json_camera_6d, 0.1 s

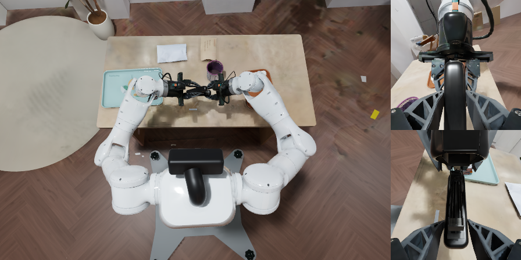R 60 -182 1128, -71 5 70, -4 -100 4, 29. L 15 -184 1061, 91 -1 41, 3 100 -4, 24. Camera 1189, -1 -30 -95
{"right": {"position": [0.060, -0.182, 1.128], "rotation": [-0.706, -0.002, -0.708, -0.036, -0.999, 0.039], "gripper": 0.029}, "left": {"position": [0.015, -0.184, 1.061], "rotation": [0.406, -0.048, -0.913, 0.029, 0.999, -0.039], "gripper": 0.024}}

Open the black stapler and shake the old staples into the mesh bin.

{"right": {"position": [0.060, -0.182, 1.128], "rotation": [-0.707, -0.003, -0.707, -0.035, -0.999, 0.039], "gripper": 0.018}, "left": {"position": [-0.019, -0.184, 1.046], "rotation": [0.281, -0.051, -0.958, 0.037, 0.998, -0.042], "gripper": 0.019}}
